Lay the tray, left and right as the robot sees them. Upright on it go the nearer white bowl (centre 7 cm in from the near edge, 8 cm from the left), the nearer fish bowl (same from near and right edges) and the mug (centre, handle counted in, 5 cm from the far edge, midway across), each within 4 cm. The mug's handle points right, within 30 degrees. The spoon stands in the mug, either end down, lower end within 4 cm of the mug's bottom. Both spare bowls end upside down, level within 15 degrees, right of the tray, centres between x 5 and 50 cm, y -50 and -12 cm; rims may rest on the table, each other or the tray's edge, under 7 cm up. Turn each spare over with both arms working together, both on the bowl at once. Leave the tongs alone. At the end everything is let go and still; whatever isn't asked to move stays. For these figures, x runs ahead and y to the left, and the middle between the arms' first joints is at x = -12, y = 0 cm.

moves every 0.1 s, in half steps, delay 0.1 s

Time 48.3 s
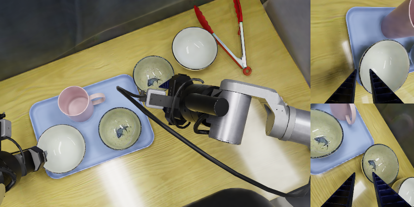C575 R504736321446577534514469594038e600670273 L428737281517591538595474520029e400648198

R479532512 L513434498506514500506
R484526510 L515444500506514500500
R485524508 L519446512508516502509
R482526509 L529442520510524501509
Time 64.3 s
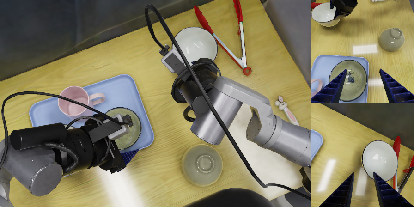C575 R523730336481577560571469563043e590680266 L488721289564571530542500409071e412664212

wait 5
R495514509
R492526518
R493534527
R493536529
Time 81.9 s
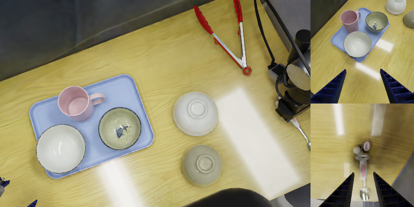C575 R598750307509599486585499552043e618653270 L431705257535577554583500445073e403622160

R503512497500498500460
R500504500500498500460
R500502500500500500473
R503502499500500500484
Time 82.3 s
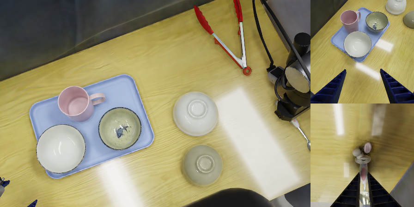C575 R598752306509599486585500553017e617654269 L431705257535577554583500445073e403622160

R503502499500500500484
R501502498500500500484
R496488499
R493474502
R487456506
R482448509
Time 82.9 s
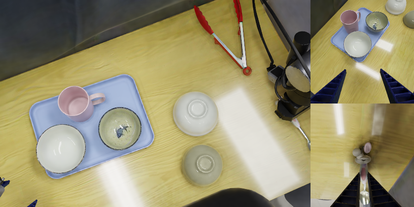C575 R597749306510598485585500553017e618653270 L431705257535577554583500445073e403622160

R480448510
R480450508
R488470505
R494490504
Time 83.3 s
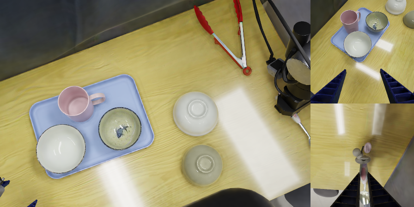C575 R594740307509599486585500553017e619649271 L431705257535577554583500445073e403622160

hold
hold
R486484504501500503490
R470470509503498505490
R457458518504496506490
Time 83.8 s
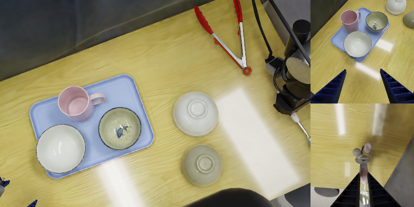C575 R592737307508599486585500553017e619648272 L431705257535577554583500445073e403622160

R450456518506494508490
R445456520508494509490
R446458518508494509490
R440458516509492511490e496476518
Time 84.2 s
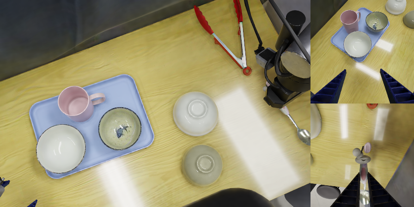C575 R582729311504599490583503556017e618646274 L431705257535577554583500445073e403622160

R440460516509492511490e496476518
R442464517509490511490
R439468514508492513490
R434470515510492514490
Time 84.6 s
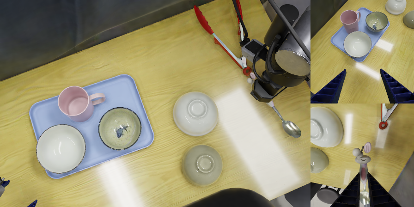C575 R570721314496600496579506561017e617644277 L431705257535577554583500445073e403622160

R434470515510490516490
R434470515512490516490
R434472515512490516490
R432474514512490516490
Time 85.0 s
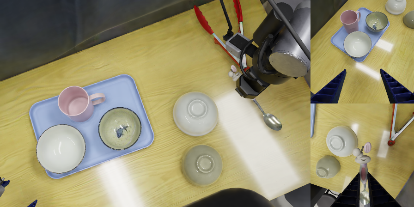C575 R557715317485599503574509566017e615644279 L431705257535577554583500445073e403622160

R432474516512490516490
R432474516512490516490
R434474515512490514490
R432474514512488514490
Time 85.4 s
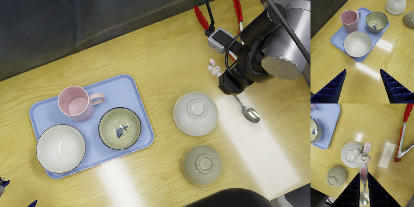C575 R543711320473596509568512572017e612647281 L431705257535577554583500445073e403622160

R431474511512488516490
R434478510512490516490
R434478508512490516490
R431478505512490516490
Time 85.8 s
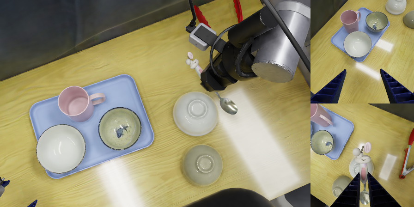C575 R529706322462591515561513578017e608649283 L431705257535577554583500445073e403622160

R431480505510490514490
R430482503510490514490
R430482503510490514490
R432486497510490514490
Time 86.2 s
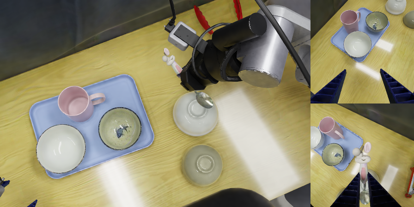C575 R515702323451585519555513583017e603653285 L431705257535577554583500445073e403622160

R430486496510492514490
R430486494510490514490
R428486494510490514490
R431490492508492513490
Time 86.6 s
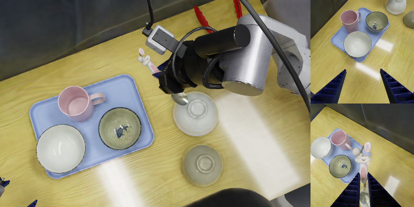C575 R500699323441578522548512587017e597657286 L431705257535577554583500445073e403622160

R430490490508492513490
R432492491508492513490e459530497
R432492491508492513490e457530497
R432492491507492511490
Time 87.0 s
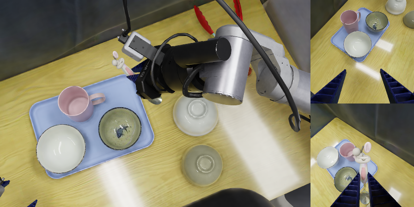C575 R486697321433570523541510590017e590662286 L431705257535577554583500445073e403622160

R432492491509492511490
R430490490508492513490
R432494489507492511490
R432492491509492511490
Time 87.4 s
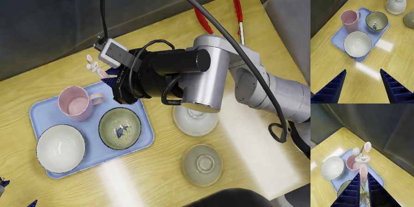C575 R471696319426563523536508593017e581666286 L431705257535577554583500445073e403622160

R432492491508492513490
R434494491508492513490
R434492491509492511490
R460496493504496506490e469512492
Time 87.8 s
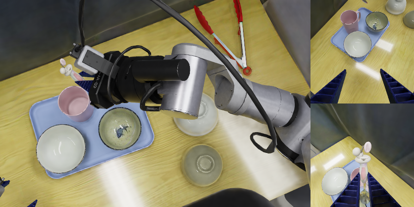C575 R457694318419554522529505595017e574669285 L431705257535577554583500445073e403622160

R466496495504496506490e473512491
R463496498506496508490
R461496496504496508490
R474498496
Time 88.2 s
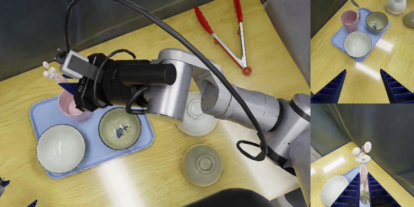C575 R449693316415549521526503597017e568671283 L431705257535577554583500445073e403622160

R480496498503498503490
R478496497
R480498498503498503490
R482496496
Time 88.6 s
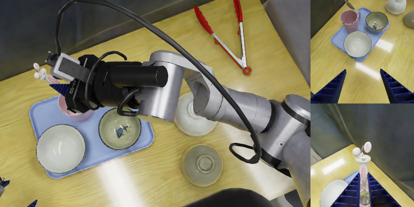C575 R444692316414546521525502597017e565672283 L431705257535577554583500445073e403622160

R488498498501498503490
R486496498
R488500498501498503490
R486498498
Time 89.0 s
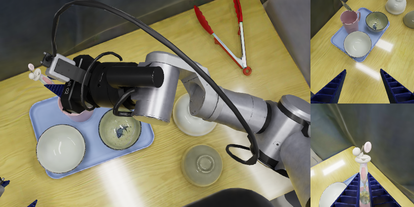C575 R442692315413545521524501597017e563672283 L431705257535577554583500445073e403622160

R490500499
R494496498
R498498499
hold
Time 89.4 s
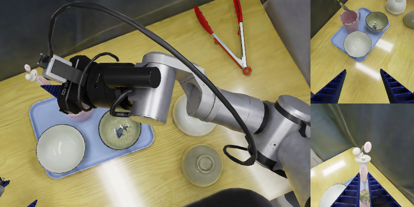C575 R440692315413544520523501597017e562672282 L431705257535577554583500445073e403622160

hold
R498516499501500498490
R498536499501500496490
R499554497498500493490
R501564498497500491490
R500566500497500491490
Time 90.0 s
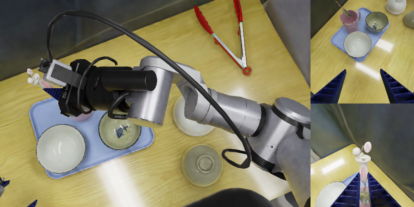C575 R440700315414547520523500597017e561673281 L431705257535577554583500445073e403622160

R502564501497500491490
R503540499498500493490
R501534498499500496490
R499538497499500496490
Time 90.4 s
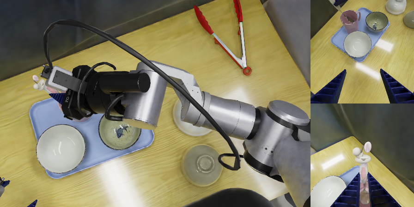C575 R440710315417552520523500597017e559674280 L431705257535577554583500445073e403622160

R501540498498500493490
R500524500e498492508
R500518500e499492510
R501518503499500497490
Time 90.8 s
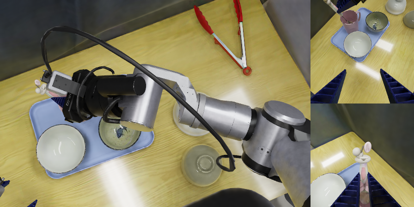C575 R440716315418554519523500597017e558673280 L431705257535577554583500445073e403622160

R502520501
R500514500499500497490
R499514497
R498512499
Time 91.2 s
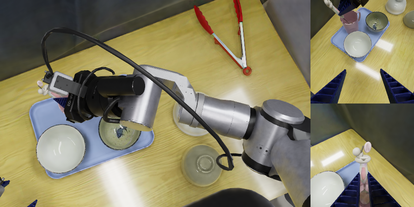C575 R440720315419556519523500597017e557673281 L431705257535577554583500445073e403622160

R499510497501500498490
R499510497
R499508497e499490510
R500504500e501490511
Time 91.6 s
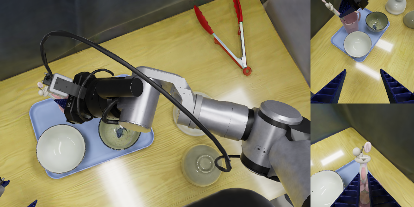C575 R440722315420557519523500597017e557673280 L431705257535577554583500445073e403622160

hold
hold
hold
R502500501498500499529
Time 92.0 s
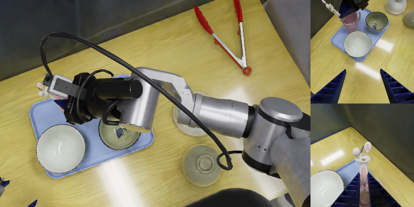C575 R440722315420557519523500597017e557672282 L431705257535577554583500445073e403622160

R502500501498500499529
R501500503501500498522
hold
hold
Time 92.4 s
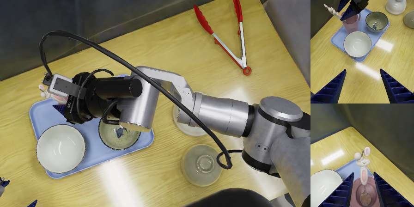C575 R440722315420557519523500597044e557672282 L431705257535577554583500445073e403622160

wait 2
R512488495
R525474493
R541456490
R550444487
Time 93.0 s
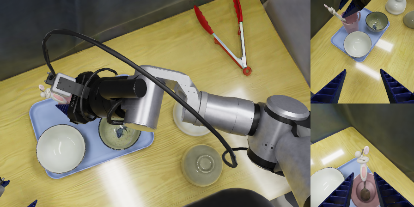C575 R444719314421558519523500597045e561671283 L431705257535577554583500445073e403622160

R555436486
R557436485
R551442485
R544450487
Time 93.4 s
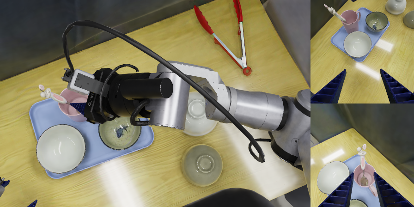C575 R455706312421558519523500597045e573669285 L431705257535577554583500445073e403622160

R524472491
R506492496
hold
hold
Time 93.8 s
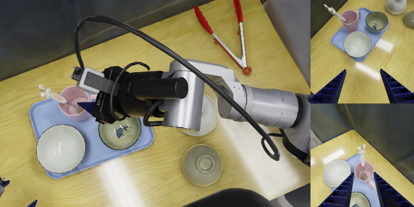C575 R460701311420557519523500597045e577668285 L431705257535577554583500445073e403622160

hold
hold
hold
hold
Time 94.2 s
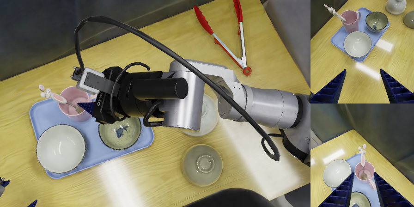C575 R460701311420557519523500597045e577668285 L431705257535577554583500445073e403622160

hold
hold
hold
hold
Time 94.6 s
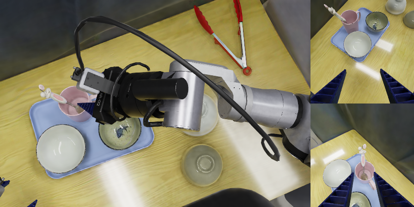C575 R460701311420557519523500597045e577668285 L431705257535577554583500445073e403622160

hold
hold
hold
hold
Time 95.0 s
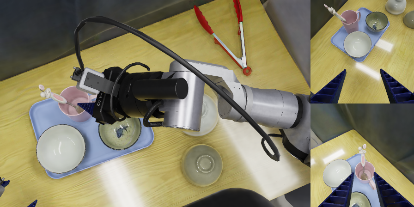C575 R460701311420557519523500597045e577668285 L431705257535577554583500445073e403622160

done
